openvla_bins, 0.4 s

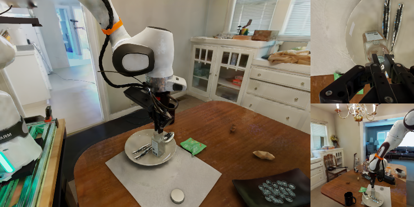R 14 97 582, 0 89 46, -63 -36 69, 16. Camera 485, -2 -89 -46

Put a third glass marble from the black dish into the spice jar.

128 127 128 127 128 128 0
